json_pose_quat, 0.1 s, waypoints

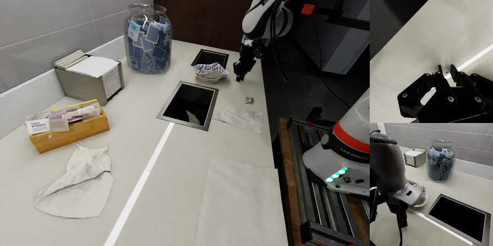R 348 -353 13, -2 -1 -100, 59 81 -2, 25. Camera 368 510 402, 19 -73 -66, -94 -34 10
{"arm": {"position": [0.348, -0.353, 0.013], "rotation": [0.008, -0.309, -0.951, 0.006], "gripper": 0.025}}

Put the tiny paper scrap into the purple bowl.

{"arm": {"position": [0.348, -0.351, 0.013], "rotation": [0.004, -0.309, -0.951, 0.000], "gripper": 0.024}}
